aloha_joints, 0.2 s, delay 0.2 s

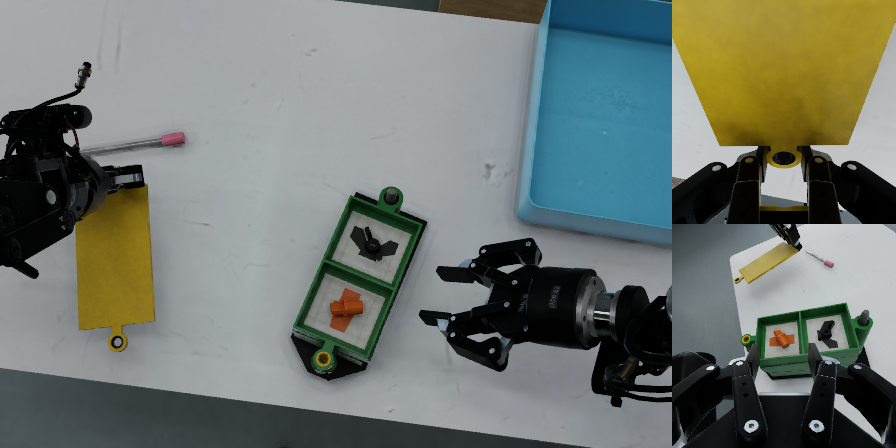R joints 99 -54 -35 103 92 -2 -33, 314 -95 231, 9 79 -61, 93 -29 -24, 52. L joints -100 30 62 -79 12 -7 7, 446 322 86, 39 -1 -92, -20 97 -10, 31. Camera 174 -2 1019, 25 3 -97, 11 -99 0
[-1.749, 0.522, 1.079, -1.377, 0.211, -0.121, 0.130, 0.35, 1.724, -0.945, -0.610, 1.791, 1.605, -0.035, -0.568, 0.59]

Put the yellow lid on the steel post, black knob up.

[-1.765, 0.702, 1.018, -1.575, 0.167, 0.037, -0.029, 0.00, 1.588, -0.908, -0.536, 1.770, 1.773, 0.133, -0.636, 0.59]
